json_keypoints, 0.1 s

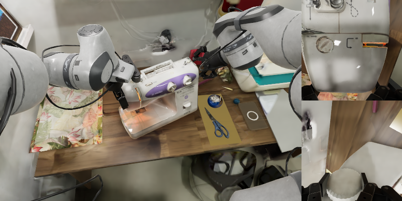R 604 -264 227, 37 51 -77, -77 -28 -56, 60. L 475 75 213, 3 -11 -99, -94 -34 1, 84. Camera -7 2 867, 58 -6 -81, -12 -99 -1
{"right": {"points": [558.7, -325.9, 319.4, 634.8, -252.8, 249.5, 572.4, -275.7, 204.1]}, "left": {"points": [471.2, 88.0, 332.5, 426.0, 56.8, 213.7, 523.9, 92.6, 212.8]}}

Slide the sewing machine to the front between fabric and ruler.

{"right": {"points": [541.3, -312.6, 343.3, 603.2, -241.7, 265.9, 570.7, -253.5, 240.8]}, "left": {"points": [491.8, 92.2, 350.2, 470.4, 66.8, 230.5, 531.0, 89.0, 232.3]}}
